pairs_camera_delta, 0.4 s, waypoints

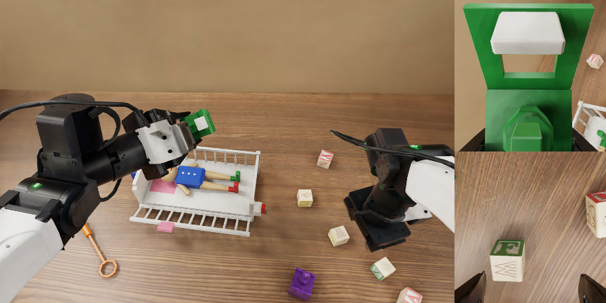R 269 158 651, 3 57 82, 27 79 -56, 59. L -64 -37 544, 75 -36 55, 38 92 9, 39. Camera 703, -4 -60 -80

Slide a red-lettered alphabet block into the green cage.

R: position x=+26 y=+24 z=-22 rotation rx=-2.4 ry=-4.4 rz=-6.0 grip=+1 | L: position x=+0 y=+0 z=+0 rotation rx=-0.3 ry=-0.1 rz=+0.0 grip=-12
